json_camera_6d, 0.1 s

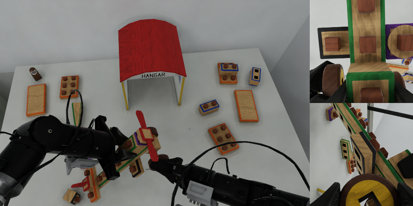R 15 152 578, -86 -16 49, -38 -45 -81, 51. L -61 109 572, 62 25 74, -30 -80 52, 31. Camera 772, 0 -51 -86
{"right": {"position": [0.015, 0.152, 0.578], "rotation": [-0.347, 0.879, -0.327, -0.378, -0.451, -0.808], "gripper": 0.051}, "left": {"position": [-0.061, 0.109, 0.572], "rotation": [-0.724, 0.548, 0.420, -0.302, -0.798, 0.522], "gripper": 0.031}}

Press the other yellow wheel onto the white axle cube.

{"right": {"position": [0.010, 0.146, 0.563], "rotation": [-0.332, 0.889, -0.314, -0.332, -0.422, -0.844], "gripper": 0.011}, "left": {"position": [-0.061, 0.109, 0.572], "rotation": [-0.724, 0.548, 0.419, -0.302, -0.798, 0.522], "gripper": 0.000}}
